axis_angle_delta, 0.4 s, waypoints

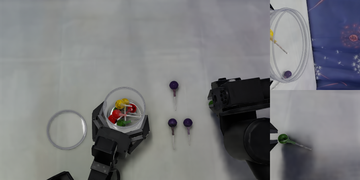R 360 -198 62, 19 6 -98, -98 -11 -19, 12. L 358 18 51, 91 -37 -18, -37 -93 0, 99. Camera 157 8 862, 29 -1 -96, -5 -100 0

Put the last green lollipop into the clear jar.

right position: -0.2 -2.7 -0.3; rotation: 0.53 0.36 -0.76 26.5; gripper: 1.3
left position: 0.0 0.0 0.0; gripper: 7.9
